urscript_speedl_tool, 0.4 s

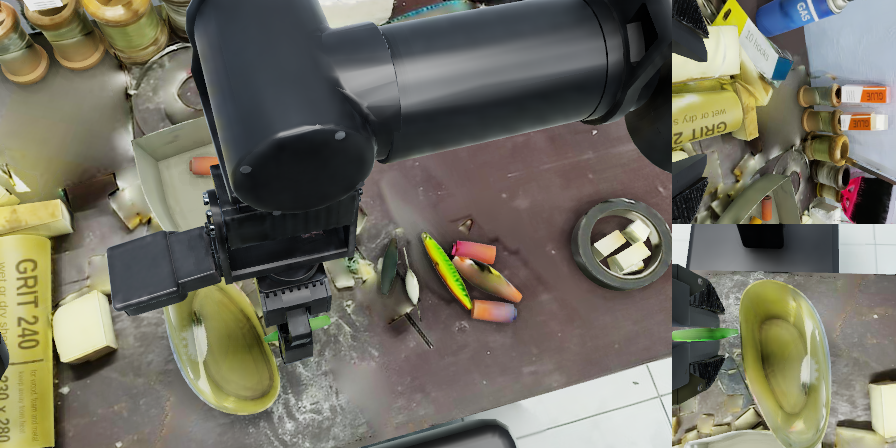R -48 645 101, -6 98 -20, -28 17 94, 12. L -376 623 112, 0 57 82, 100 0 0, 82. Camera 767, 0 95 31, 100 0 0

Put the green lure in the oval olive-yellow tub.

speedl(in_tool([0.080, 0.014, -0.005, 0.11, 0.11, -0.69]), a=5) # right
rq_move(255) # right
speedl(in_tool([0.000, 0.000, 0.000, 0.00, 0.00, 0.00]), a=5) # left
rq_move(0) # left
